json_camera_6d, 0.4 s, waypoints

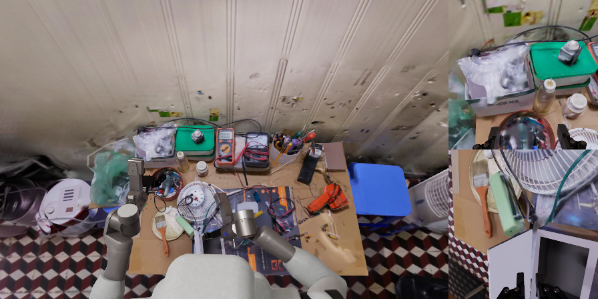R -64 346 1120, -53 41 74, 84 10 54, 13. L -270 87 1094, 11 -49 86, 99 8 -8, 70. Camera 1292, -1 -44 -90
{"right": {"position": [-0.064, 0.346, 1.120], "rotation": [-0.145, -0.905, 0.401, 0.838, 0.103, 0.536], "gripper": 0.013}, "left": {"position": [-0.270, 0.087, 1.094], "rotation": [0.033, -0.867, -0.497, 0.994, 0.082, -0.076], "gripper": 0.070}}

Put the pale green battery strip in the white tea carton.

{"right": {"position": [0.016, 0.304, 1.160], "rotation": [-0.190, -0.963, 0.193, 0.955, -0.135, 0.265], "gripper": 0.038}, "left": {"position": [-0.270, 0.087, 1.094], "rotation": [0.033, -0.867, -0.497, 0.994, 0.082, -0.076], "gripper": 0.070}}
